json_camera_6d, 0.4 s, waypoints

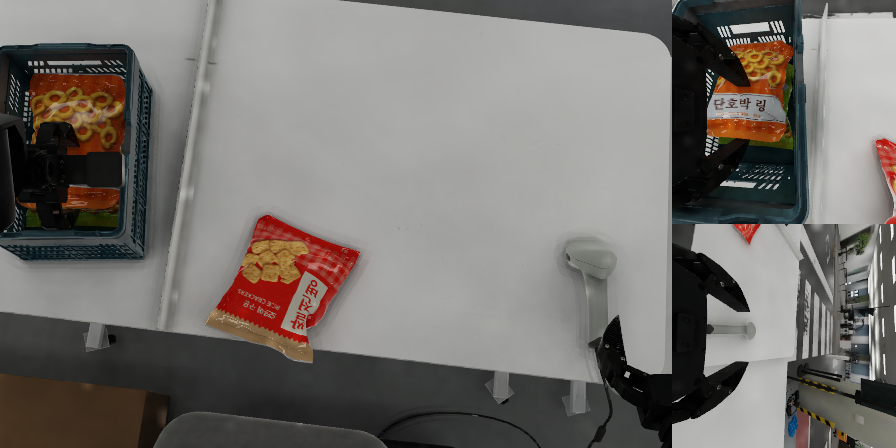R 417 119 1109, 4 -69 72, 100 4 -1, 94. L -400 -69 1275, 0 -1 100, 0 100 1, 94. Camera 1293, 0 -25 -97
{"right": {"position": [0.417, 0.119, 1.109], "rotation": [0.021, -0.721, -0.692, 0.999, 0.039, -0.011], "gripper": 0.094}, "left": {"position": [-0.400, -0.069, 1.275], "rotation": [1.000, -0.005, 0.004, 0.004, 1.000, 0.011], "gripper": 0.094}}

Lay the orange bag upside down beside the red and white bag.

{"right": {"position": [0.417, 0.119, 1.109], "rotation": [0.021, -0.722, -0.692, 0.999, 0.039, -0.011], "gripper": 0.094}, "left": {"position": [-0.399, -0.081, 1.272], "rotation": [1.000, -0.004, 0.001, 0.004, 0.984, 0.175], "gripper": 0.094}}
